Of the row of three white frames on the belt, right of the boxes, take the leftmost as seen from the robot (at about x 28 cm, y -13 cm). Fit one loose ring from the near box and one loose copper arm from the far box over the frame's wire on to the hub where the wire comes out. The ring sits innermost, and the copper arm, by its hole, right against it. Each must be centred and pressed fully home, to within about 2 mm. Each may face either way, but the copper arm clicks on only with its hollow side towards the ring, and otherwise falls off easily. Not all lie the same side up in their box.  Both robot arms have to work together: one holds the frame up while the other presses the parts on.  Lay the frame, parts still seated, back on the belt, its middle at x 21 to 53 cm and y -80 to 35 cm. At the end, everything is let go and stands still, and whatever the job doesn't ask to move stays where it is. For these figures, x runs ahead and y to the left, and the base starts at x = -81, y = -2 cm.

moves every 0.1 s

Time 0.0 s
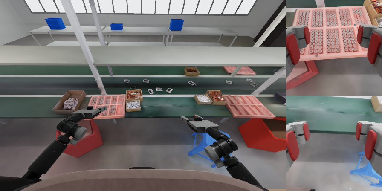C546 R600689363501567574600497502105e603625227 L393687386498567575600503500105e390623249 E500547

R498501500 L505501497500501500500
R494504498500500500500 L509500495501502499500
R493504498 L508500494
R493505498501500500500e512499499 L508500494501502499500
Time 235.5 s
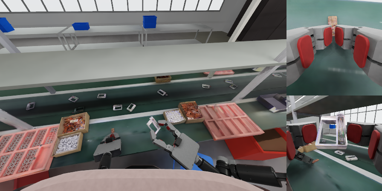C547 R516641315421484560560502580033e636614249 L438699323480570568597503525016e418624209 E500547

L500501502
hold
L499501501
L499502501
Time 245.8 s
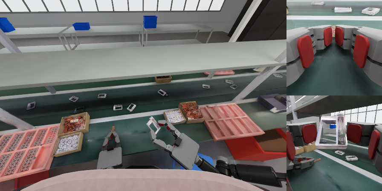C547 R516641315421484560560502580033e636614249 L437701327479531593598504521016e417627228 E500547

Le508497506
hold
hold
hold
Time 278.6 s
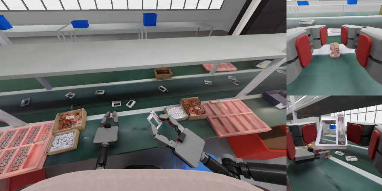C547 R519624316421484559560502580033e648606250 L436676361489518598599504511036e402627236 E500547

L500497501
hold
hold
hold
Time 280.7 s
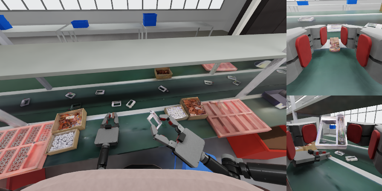C547 R519624316421484559560502580033e648606250 L436680361489518598599505511036e405627239 E500547

L500502500
L500503500
L500503500
L500502500
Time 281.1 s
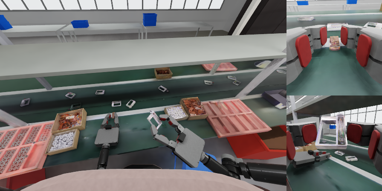C547 R519624316421484559560502580033e648606250 L436681361489518598599505511036e405626239 E500547

L500502500
hold
hold
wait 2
L500502500
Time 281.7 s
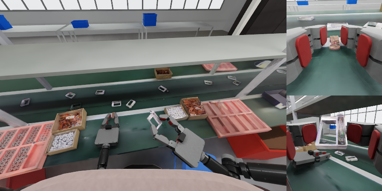C547 R519624316421484559560502580033e648606250 L436682361489518598599505511036e406626240 E500547

L500503500
L500503500
hold
L501501500
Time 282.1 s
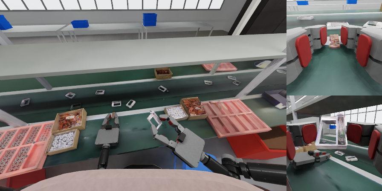C547 R519624316421484559560502580033e648606250 L436682361489518598599505511036e406626240 E500547

L501502500
L500503500
hold
L500501501
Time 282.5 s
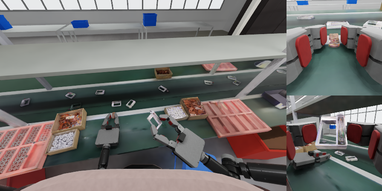C547 R519624316421484559560502580033e648606250 L436683361489518598599505511036e407626241 E500547

L500502500
L500502500
L500502500
L500502500
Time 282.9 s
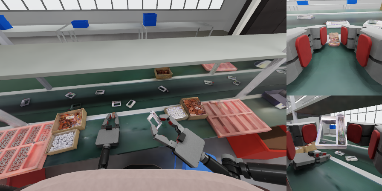C547 R519624316421484559560502580033e648606250 L436684361489518598599505511036e407626241 E500547

L500502500
L500503500
L500503500
L500500500
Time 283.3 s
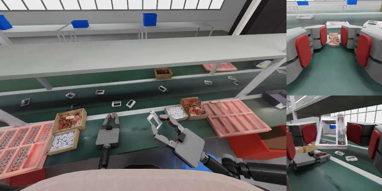C547 R519624316421484559560502580033e648606250 L437684361489517598599504511036e408626242 E500547

L500500500
hold
hold
hold
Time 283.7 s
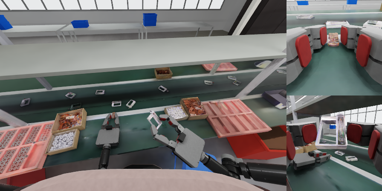C547 R519624316421484559560502580033e648606250 L437684361489517598599504511037e408626242 E500547

hold
L500501500500500500493
L500501500500500500493
L499501500500500500490
L499501500500500500491
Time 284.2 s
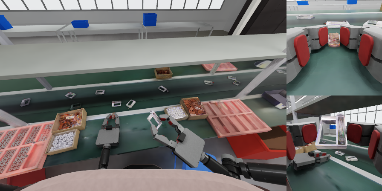C547 R519624316421484559560502580033e648606250 L437684361489517598599504511021e408626242 E500547

hold
hold
hold
hold
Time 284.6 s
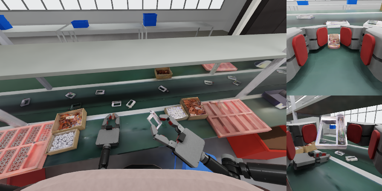C547 R519624316421484559560502580033e648606250 L436684361489517598599504511020e408626242 E500547

hold
hold
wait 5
L500500501
L500499501
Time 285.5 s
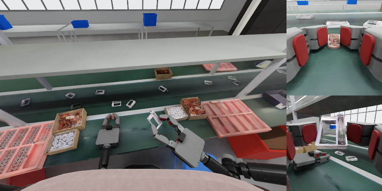C547 R519624316421484559560502580033e648606250 L437684362489517598599504511020e408626242 E500547

L499499502
L499500504499500499500
L500500505
L499499505
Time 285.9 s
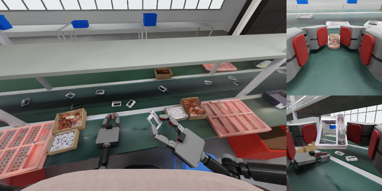C547 R519624316421484559560502580033e648606250 L436684363489518598599504511020e407626242 E500547

L499500505
L499500505499499500500
L500500504
L500500503
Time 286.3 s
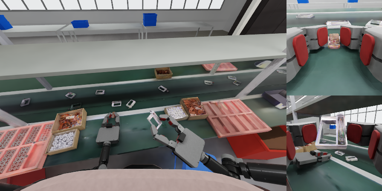C547 R519624316421484559560502580033e648606250 L436684365488519597599504511020e408626243 E500547

L499500503
L499500504
L500500503
L500499502
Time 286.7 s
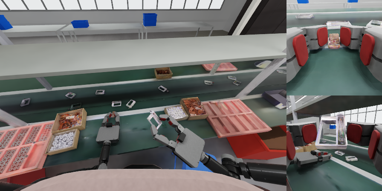C547 R519624316421484559560502580033e648606250 L436684366488519597599504511020e408625244 E500547

L500500502
L499500503500499500500
L499500503
hold
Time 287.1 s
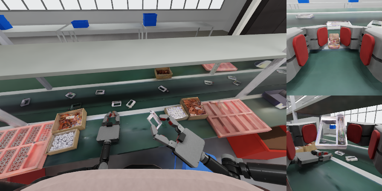C547 R519624316421484559560502580033e648606250 L435684367487519597599504512020e408625245 E500547

L500500502
L500500502
L500500502
L500500503499499499500
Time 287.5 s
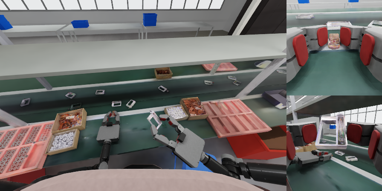C547 R519624316421484559560502580033e648606250 L435684368487520597599504512020e409625245 E500547

L500499503
L500500502
L500500502
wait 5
L499501502
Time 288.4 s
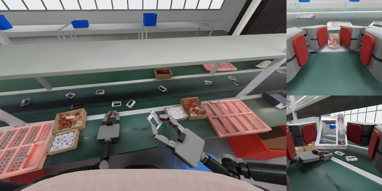C547 R519624316421484559560502580033e648606250 L435684369487520597599504513020e409625246 E500547

L499500503
L499500504499500500500
L499501505498499500500
L500500506
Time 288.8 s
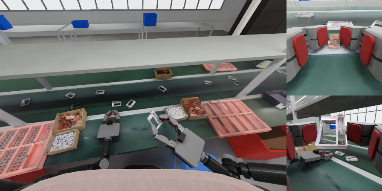C547 R519624316421484559560502580033e648606250 L435684371486522597599504514020e409625246 E500547

L499500506498499500500
L499500503
L499499503
L499501504499500500500
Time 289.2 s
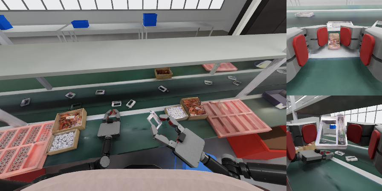C547 R519624316421484559560502580033e648606250 L435684372485524596599504514020e409625247 E500547

L499501503
L499500503499500499500
L500500503
L499500503499499500500
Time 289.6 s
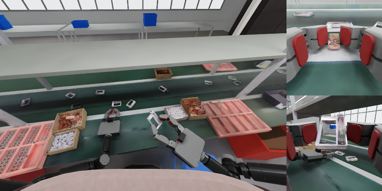C547 R519624316421484559560502580033e648606250 L434684374485526596599503514021e409625247 E500547

L499501503
L499501502
L500500502499500500500
L500501502
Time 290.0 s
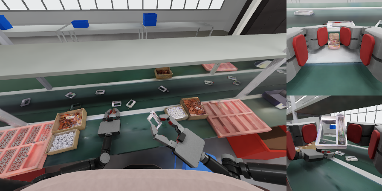C547 R519624316421484559560502580033e648606250 L434684375485527595599504515021e409625247 E500547

hold
L500501502499500500500
L499501502498500500500
L499501502
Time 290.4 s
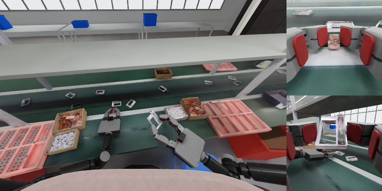C547 R519624316421484559560502580033e648606250 L434684376485528595599504515021e409625247 E500547

hold
L500500501499500499500
L500501502
L499501502499500500500
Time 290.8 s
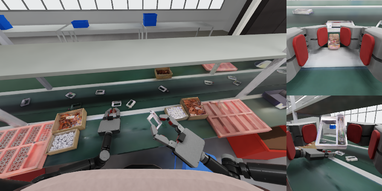C547 R519624316421484559560502580033e648606250 L434684376485530594599503515021e408625247 E500547

hold
L499500501
L500501502499500500500
hold
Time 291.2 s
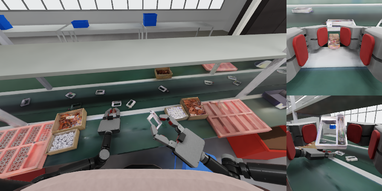C547 R519624316421484559560502580033e648606250 L434685377485531594599504515021e408625247 E500547

hold
hold
hold
L500500500499500500500
hold
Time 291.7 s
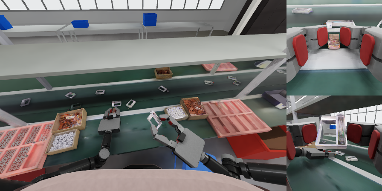C547 R519624316421484559560502580033e648606250 L434684377485531594599504515021e408625246 E500547

L499501500498499499500
L500502500496500499500
L500501500496500499500
L499501500
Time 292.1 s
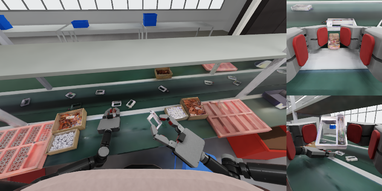C547 R519624316421484559560502580033e648606250 L434684377485536592599503515021e408625245 E500547

L500501500497500500500
L500501501496500500500
hold
L500501500498500499500
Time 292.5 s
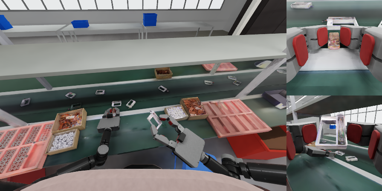C547 R519624316421484559560502580033e648606250 L433685378485539591599504515021e409625244 E500547

hold
hold
hold
hold
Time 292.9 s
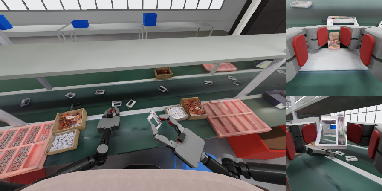C547 R519624316421484559560502580033e648606250 L433685378485540590599503515021e409625244 E500547

hold
L500501500
L500502500
L500502500
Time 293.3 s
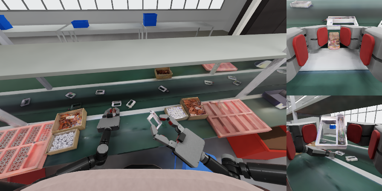C547 R519624316421484559560502580033e648606250 L433685378485540590599504515021e409625244 E500547

hold
hold
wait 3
L500502500
L500502500
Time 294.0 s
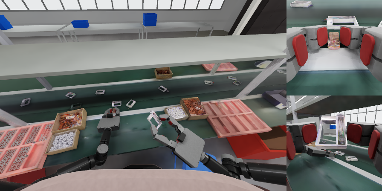C547 R519624316421484559560502580033e648606250 L434685378485540590599503515021e409625244 E500547

L501502500
hold
hold
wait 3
L500502500
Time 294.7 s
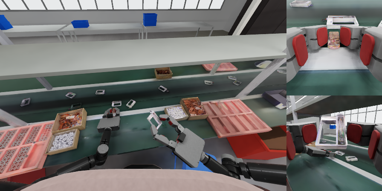C547 R519624316421484559560502580033e648606250 L434686378485540590599504515020e409625244 E500547

L499503500
L500502500
hold
hold
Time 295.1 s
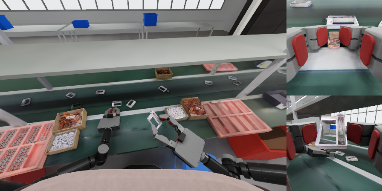C547 R519624316421484559560502580033e648606250 L434686378485540591599504515020e409625245 E500547

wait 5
L500501500501500500500
L500500499502500500500
L500500499502500500500
L500501499502500501500
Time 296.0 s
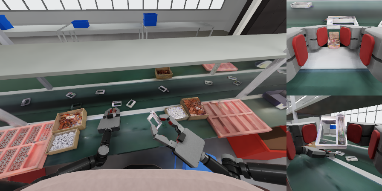C547 R519624316421484559560502580033e648606250 L434686378485537591599503515021e409625245 E500547

L501500500503500501500
hold
L500501500502500500500
L500501499503500500500
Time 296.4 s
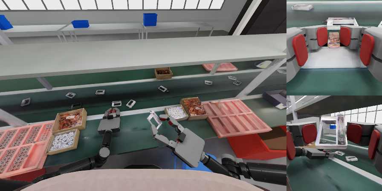C547 R519624316421484559560502580033e648606250 L434686377484534593599503516020e409624247 E500547

hold
L500501500502500501500
L500500500503500501500
hold
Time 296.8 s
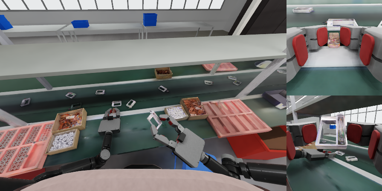C547 R519624316421484559560502580033e648606250 L434685377484530594599504516020e409624248 E500547

L500501500501500500500
hold
hold
hold
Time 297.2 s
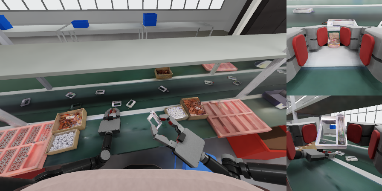C547 R519624316421484559560502580033e648606250 L434686377484529594599504516020e410624249 E500547

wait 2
L501502500
L501502500
L500502500
hold
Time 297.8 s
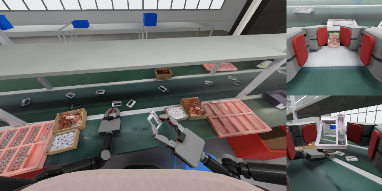C547 R519624316421484559560502580033e648606250 L434686377484529594599504516020e410624249 E500547

hold
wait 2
L500500499
hold
L500500500
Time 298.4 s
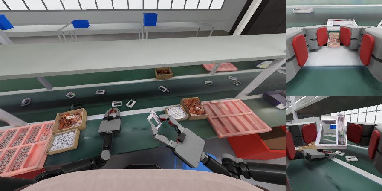C547 R519624316421484559560502580033e648606250 L434686377484529594599503516021e410624249 E500547

L500498500
L500498500
L500498500
L500498500
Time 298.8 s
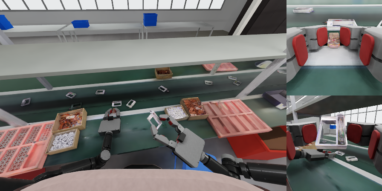C547 R519624316421484559560502580033e648606250 L434685377484530594599503516021e410624248 E500547

L500498500
L500497500
L500497500
hold
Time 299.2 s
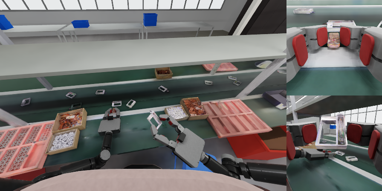C547 R519624316421484559560502580033e648606250 L434684377484530594599503516021e409624247 E500547

hold
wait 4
L500498500
L500497500
Re499505489 L501495499
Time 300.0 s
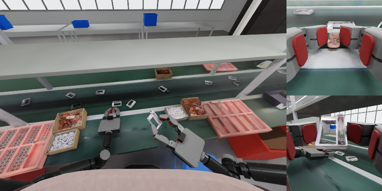C547 R519624316421484559560502580033e648606250 L434683377484530594599503516021e409625247 E500547

Re500506485 L501493498
R501501501 L501492497
R500502502 L500490497
R499502503 L501490497
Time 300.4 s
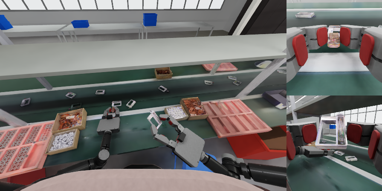C547 R519624316421484559560502580033e648607247 L434679376484530594599504516020e408625243 E500547

R499503505500501500500e497507487 L501490497
R499503506e496508487 L504490497500502498500
R500504507 L506490497500503497500
R501503505 L503495498
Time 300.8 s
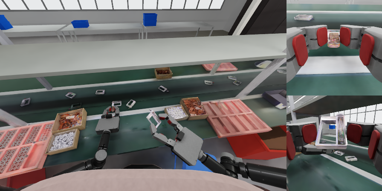C547 R518624318422483560560503580033e647608246 L435674375487530594599501513020e405626239 E500547

R501503505 L504496498499502498500
R500504505500501500500 L507495498499503497500
R500503505 L506494498500503496500
R500504504 L504495498500502497500
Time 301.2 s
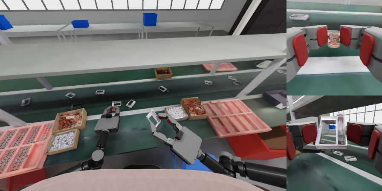C547 R518625320422483560561503579033e646609246 L438672374492531595600497509020e403627237 E500547

R501503504 L504497498500502498500
R501503504 L505497498499502498500
R501503504500501499500 L505497498499502498500
R500503503 L505496499500502497500
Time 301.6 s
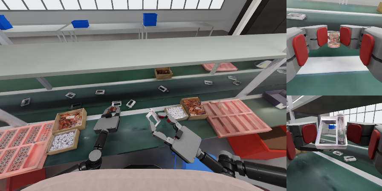C547 R518626321422483560561502579033e645609247 L440671373496532595600494506020e401627236 E500547

R500504503 L504497499
R501503503 L503498499500501498500
R502503502 L503499499
R501503503 L502499499500501499500
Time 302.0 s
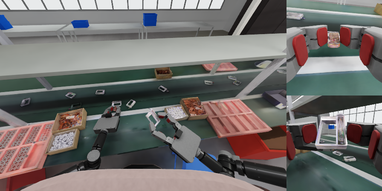C547 R518626321422483561561502579033e645609247 L441670373498532595600491505020e400627235 E500547

R501503503 L502498499500502499500
R501503503 L502498499
R501503502 L502499499499501499500
R501503502 L503499499
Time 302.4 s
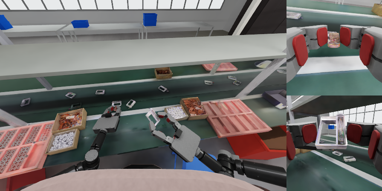C547 R517626322422483561561502579033e645610247 L442669372501533594599490503020e398627234 E500547

R502503502 L502499499500501499500
R502502502500501500500 L502499500
R501503502 L501499500500500499500
R501503502 L502499499
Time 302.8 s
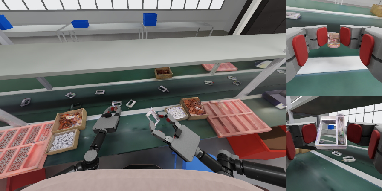C547 R518626323423483561562502579033e644610247 L443668372502533594599489502020e398627234 E500547

R501502502 L502499499500501499500
R500502502 L502499499
R500501502 L501499499500501499500
R500501502 L502499500
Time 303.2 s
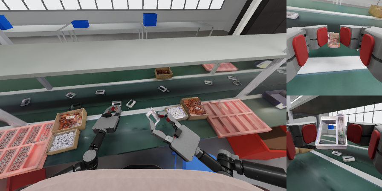C547 R518626323423483561562502579033e644610246 L444668372504533594599487501020e397627234 E500547

R500502502 L502499500500501499500
hold
hold
hold
